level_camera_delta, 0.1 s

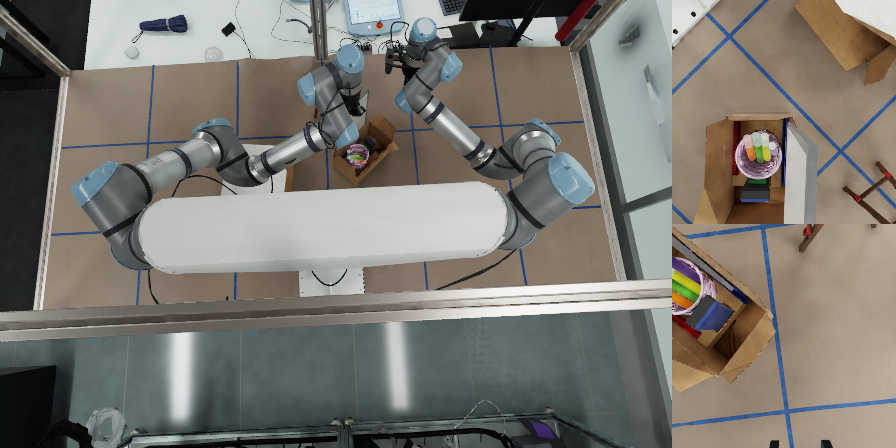R 253 1324 823, 0 100 0, 9 0 100, 31. L 33 1240 676, 1 100 2, -74 -1 68, 6. Camera 1645, -1 98 22, 100 1 0

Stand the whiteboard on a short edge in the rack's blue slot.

R500500500500500500499 L498561500500500500494
